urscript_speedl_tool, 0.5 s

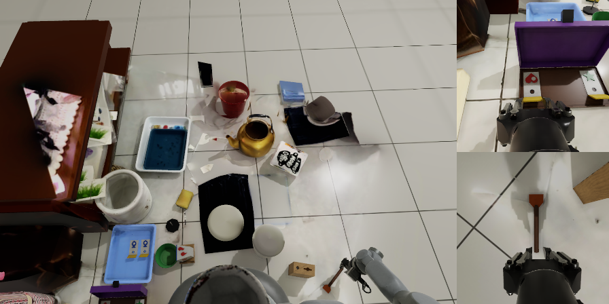R 570 1496 149, 0 100 0, -71 0 71, 24. L -594 1515 -77, -2 82 57, 100 0 4, 43. Camera 1542, 0 88 48, 100 0 0

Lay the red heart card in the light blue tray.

speedl(in_tool([0.000, 0.000, 0.000, 0.00, 0.00, 0.00]), a=5) # right
rq_move(191) # right
speedl(in_tool([0.111, 0.002, -0.178, 0.00, 0.00, -0.01]), a=5) # left
rq_move(165) # left
